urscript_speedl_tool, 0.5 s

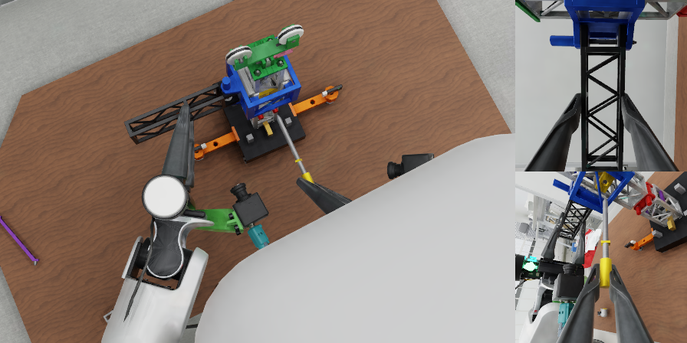R 58 642 99, -75 26 61, 45 87 20, 9. L -71 634 161, 12 0 99, -1 100 0, 34. Camera 817, 0 99 17, 100 0 0

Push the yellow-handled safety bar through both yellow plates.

speedl(in_tool([0.000, 0.000, 0.000, 0.00, 0.00, 0.00]), a=5) # right
rq_move(255) # right
speedl(in_tool([-0.001, -0.047, 0.000, 0.00, 0.00, 0.00]), a=5) # left
rq_move(255) # left
